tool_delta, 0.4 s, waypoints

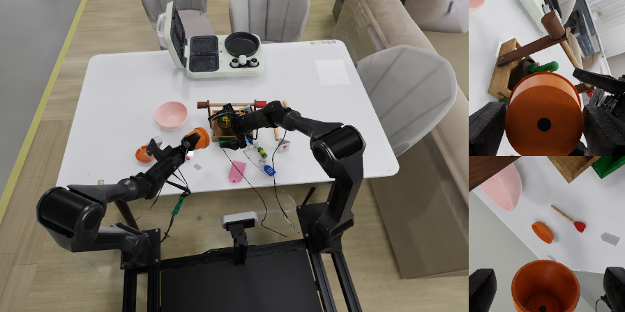R -61 747 525, -82 56 11, 37 66 -65, 82. L -147 735 472, 47 27 84, 51 -86 -1, 59. Camera 885, -1 87 50, 100 1 0

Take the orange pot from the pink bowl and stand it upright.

R470500501503484507501 L498497505498501500489
